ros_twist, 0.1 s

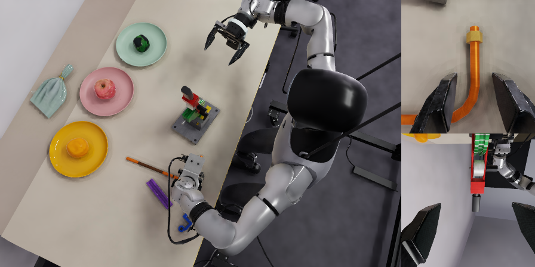R 297 -154 215, 19 96 -22, -98 19 -2, 80. L 236 158 12, 2 -53 -85, -100 -3 0, 38. Camera 153 304 972, 12 -27 -96, -91 -40 0

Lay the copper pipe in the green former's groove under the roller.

right_twist: {linear: {x: 0.000, y: 0.000, z: 0.000}, angular: {x: 0.00, y: 0.00, z: 0.00}}
right_gripper: {position: 0.081}
left_twist: {linear: {x: 0.000, y: 0.000, z: 0.000}, angular: {x: 0.00, y: 0.00, z: 0.00}}
left_gripper: {position: 0.033}
